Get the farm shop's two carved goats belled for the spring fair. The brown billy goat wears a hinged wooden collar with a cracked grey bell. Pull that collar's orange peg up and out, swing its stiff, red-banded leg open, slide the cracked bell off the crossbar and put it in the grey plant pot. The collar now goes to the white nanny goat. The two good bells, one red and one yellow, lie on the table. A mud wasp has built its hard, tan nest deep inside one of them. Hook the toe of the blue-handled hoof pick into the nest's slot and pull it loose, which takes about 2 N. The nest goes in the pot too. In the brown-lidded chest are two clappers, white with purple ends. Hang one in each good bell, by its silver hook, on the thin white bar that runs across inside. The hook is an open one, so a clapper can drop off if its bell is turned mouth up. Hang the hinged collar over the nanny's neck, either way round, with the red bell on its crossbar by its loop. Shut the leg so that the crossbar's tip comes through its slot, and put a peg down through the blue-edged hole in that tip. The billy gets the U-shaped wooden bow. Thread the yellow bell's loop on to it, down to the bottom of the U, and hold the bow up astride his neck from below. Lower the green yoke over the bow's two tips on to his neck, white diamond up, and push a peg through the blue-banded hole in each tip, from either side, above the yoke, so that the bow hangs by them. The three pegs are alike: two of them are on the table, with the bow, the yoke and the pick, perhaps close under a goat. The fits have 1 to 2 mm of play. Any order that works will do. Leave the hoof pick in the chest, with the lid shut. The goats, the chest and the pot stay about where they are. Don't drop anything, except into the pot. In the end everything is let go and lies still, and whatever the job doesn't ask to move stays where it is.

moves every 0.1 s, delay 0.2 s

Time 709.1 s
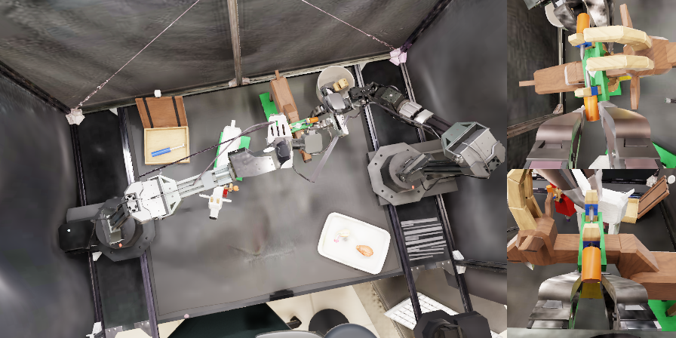C580 R541792327418550470533499406013 L524780323516584552484450585013

hold
hold
hold
hold
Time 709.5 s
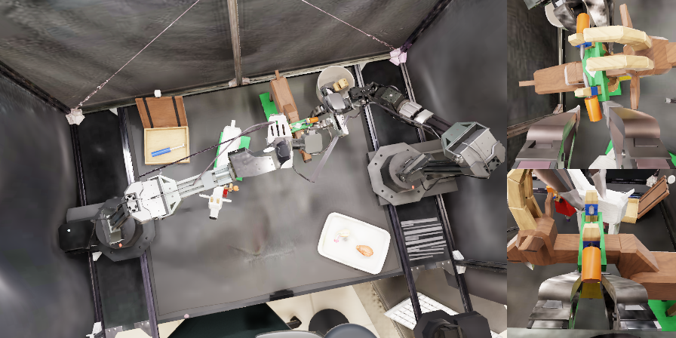C580 R541792327418550470533499406013 L524780323516584552484450585022

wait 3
L498496497
L496491494
R500501500 L489485490500498499500
R500502500 L481478488500497498500
R500504500 L471481493500492495519
R500506500 L464489501500488493519
R501505500 L473495503500491495511
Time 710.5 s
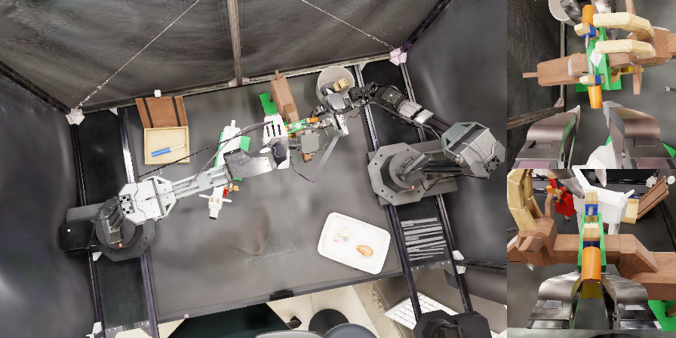C580 R541792327418549470533499406013 L519775321515584553479451584030

R501506500 L471499509500491495500
R501506500 L465503514500488494500
R501506500 L467502513500488494500
R501505500 L466502514501488493500
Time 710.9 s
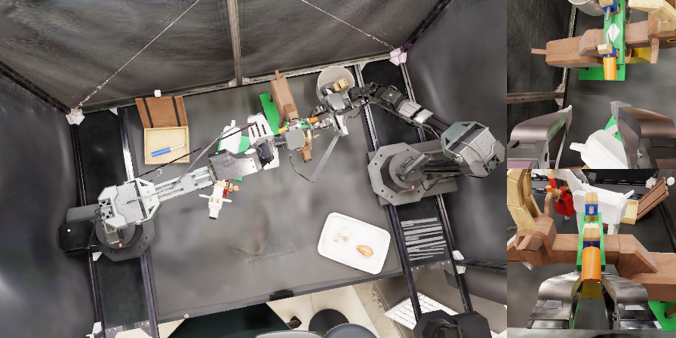C580 R541793327418549470534499406013 L509775323514583554465453581040

R501505500 L463505514500487493500
R502505499 L468504512500489494500
R502504499499500499521 L466505513500488494500
R501504500499500499521 L463507513501487493500
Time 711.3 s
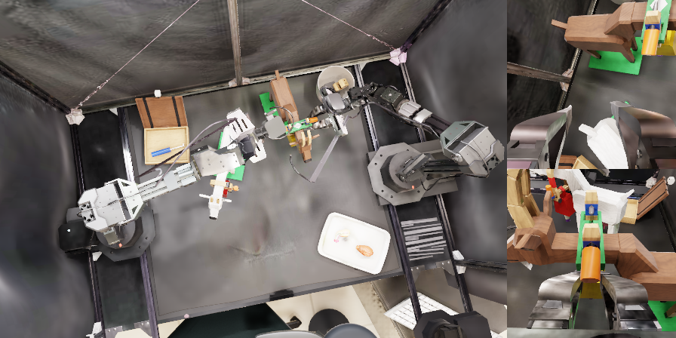C580 R541793327418549470534499406013 L500776327513582556451456575040

R501502500500500500515 L467507511501489494500
L465507513500488494500
L463510513500487493500
L467509512500488494500
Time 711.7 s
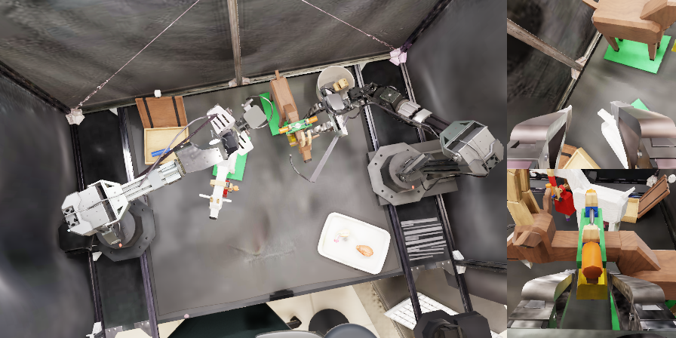C580 R541794327418549470534499406033 L488777332512581558437461567040

L465510512500488495500
L463513512500487494500
L467512511500489495500
R503498501 L466514512500489495500
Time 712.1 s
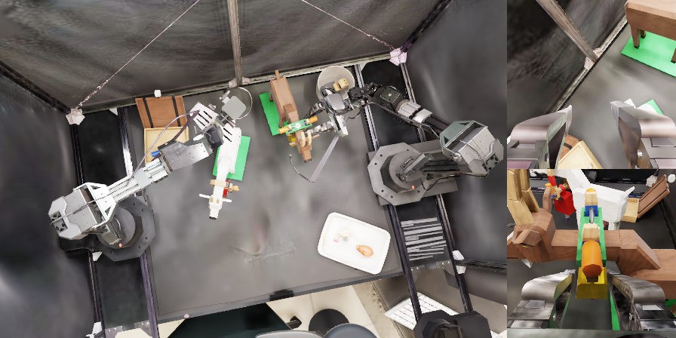C580 R541794327418549470533499406033 L476780336509580560423468555040

R507496502 L464515512500488494500
R508495502 L467514510500489495500
R513492504 L466515510500488495500
R518489506 L464517511500487494500
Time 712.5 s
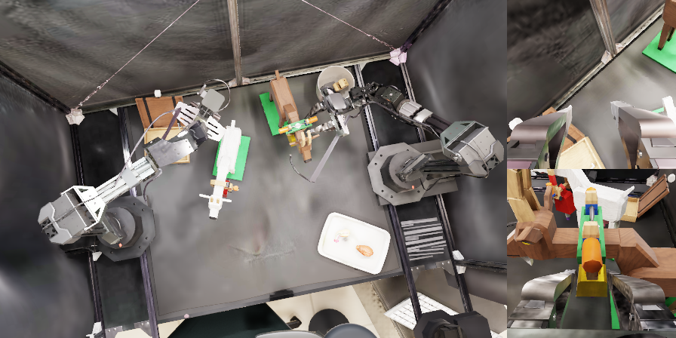C580 R543793328418549470534499406033 L464783341507579562413474543040

R518488506 L468516509500489495500
R514490505 L465517510500488495500
R511492503 L464518510500488494500
R508493503 L467517510500489495500
